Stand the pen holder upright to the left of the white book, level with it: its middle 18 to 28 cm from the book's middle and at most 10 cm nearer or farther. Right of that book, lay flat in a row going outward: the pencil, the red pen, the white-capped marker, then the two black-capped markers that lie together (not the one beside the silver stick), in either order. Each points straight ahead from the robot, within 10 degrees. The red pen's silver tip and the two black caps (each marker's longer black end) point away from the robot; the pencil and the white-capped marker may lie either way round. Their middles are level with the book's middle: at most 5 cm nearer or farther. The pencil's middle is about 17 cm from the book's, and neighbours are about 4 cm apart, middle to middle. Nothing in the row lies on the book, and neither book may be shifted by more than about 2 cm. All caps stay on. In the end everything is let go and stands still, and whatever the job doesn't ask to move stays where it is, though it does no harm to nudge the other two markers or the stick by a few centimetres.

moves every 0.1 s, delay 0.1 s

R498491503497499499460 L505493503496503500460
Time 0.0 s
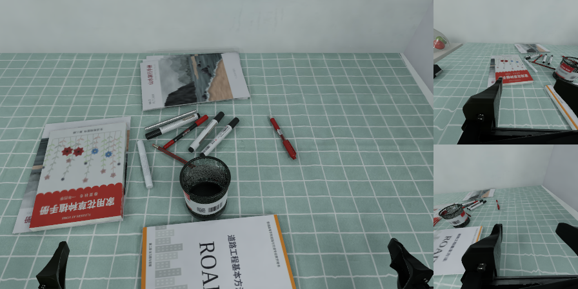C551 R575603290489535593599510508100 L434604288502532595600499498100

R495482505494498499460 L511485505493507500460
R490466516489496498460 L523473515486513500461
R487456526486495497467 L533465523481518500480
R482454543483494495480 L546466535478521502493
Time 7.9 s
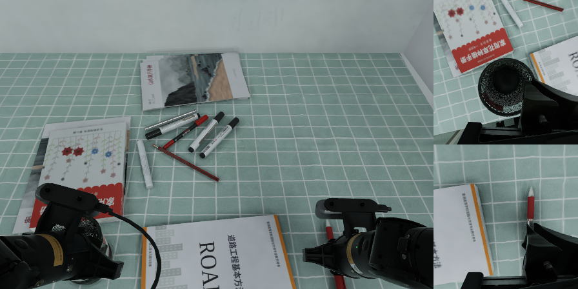C551 R553636294502595531600499495009 L454618292512590541596500471009

R501505496
R502504496
R502504496
R502504496
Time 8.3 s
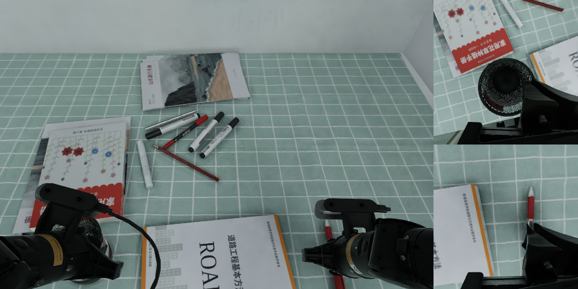C551 R553636295502595531600499495009 L454618292513590541596500471009

R502504496
R502504496
R502504496
R502505496
R502504496
R501504497
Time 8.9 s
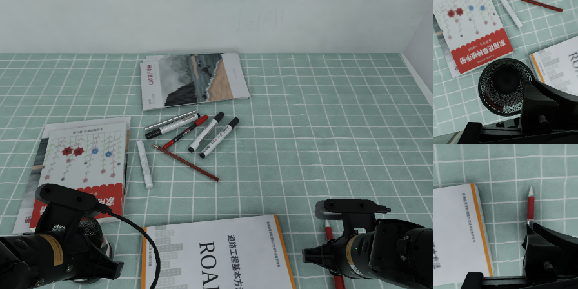C551 R553636294502595531600499495009 L454618292513590541596499471009

R501503497
R501503497
R501503497
R501503498
R501503498
R501503498
R501503498
R501503498
R501502498
R500501498
hold
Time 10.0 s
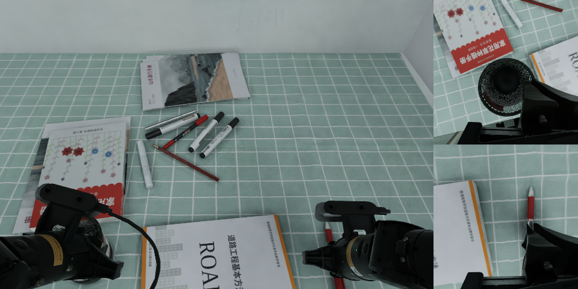C551 R553637294502595530600499496009 L454618292513590541596499471009

hold
R501500499500500500515 L500501500500499500529
R501501499500500500515 L500501500500499500529
R501500500500500500511 L500500500500500500520
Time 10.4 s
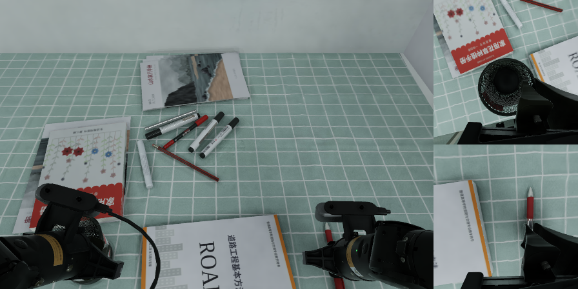C551 R554637294502595530600499496017 L454618292513590541596499471025

hold
hold
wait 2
R500491502 L499491499
R500482504 L499481499
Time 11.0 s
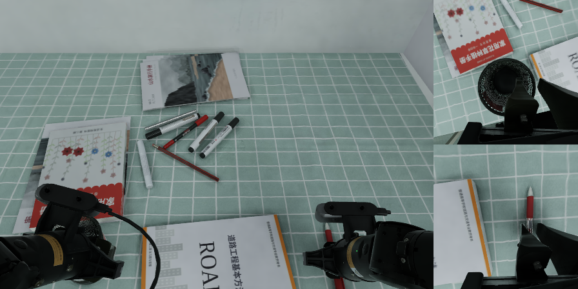C551 R554637293502595530600499496023 L455618292513590541596499472036

R493469513501498500500 L497463498500499500500
R488460520501497500500 L495449497501497500500
R469467532501489499500 L476456487506487499500
R454477540501483499500 L460469477510478498500
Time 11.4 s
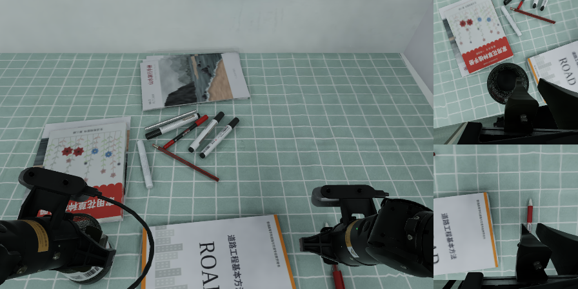C551 R551630297500595531600500499023 L454609293512590542596499473036

R443489545501476499500 L455484476510477499500
R439495545502471499500 L458494480508480501500
R437498545502468499500 L473498488504488501500
R436498545503466500500 L485500494502494501500
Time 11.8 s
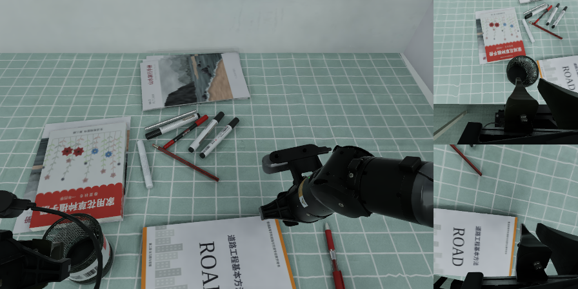C551 R532625314493595531596499527023 L441601286504584555600498496036

R434497546503465501500 L493500498
R435497545503465501500 L495500499
R436497544502467501500 L496499499
R438498544502469501500 L496499499
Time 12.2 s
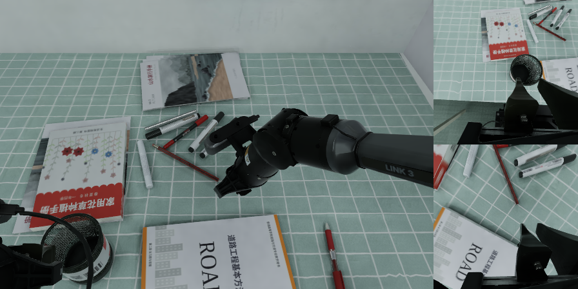C551 R509625329479594528578499562023 L440601285503583555600498498036

R442500543501474501500 L496499499
R445502541501479501500 L496499499
R459506531500487500500 L496499499
R471509522499494500500 L496499499
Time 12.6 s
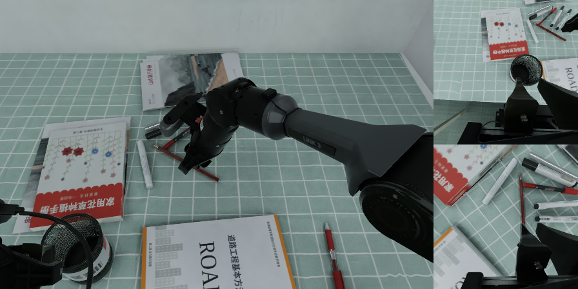C551 R489627344470593523557498582023 L440601285503583556600498499036

R485506510 L496499499
R492501502 L496499499
R496496499 L496499499
R496494499 L496499499
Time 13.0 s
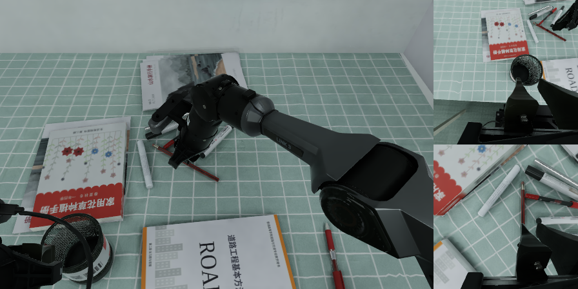C551 R485631349471593521555499584023 L440601285503583556600498499036

R497494499 L496499499
R497495499 L496499499
R497495499 L497499499
R497495499 L497499499
R497495499 L496499499
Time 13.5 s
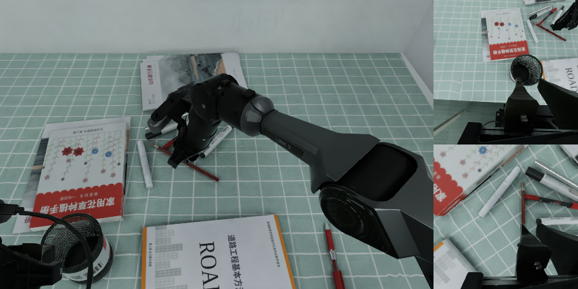C551 R484631349470593521554499584023 L440601285503583556600498499036

R498495499 L496499499
R498495499 L496499499
R497495499 L496499499
R497495499 L496499499
R498495499 L496499499
R498495499 L496499499
R498495499 L496499499
R497495499 L497499499
R498495499 L497499499
R498495499 L496499499
R498496499 L496499499
R498496499 L496499499
R498496499 L496499499
R498496499 L496499499
R498496499 L496499499
R498496499 L496499499
R499496500 L497499499
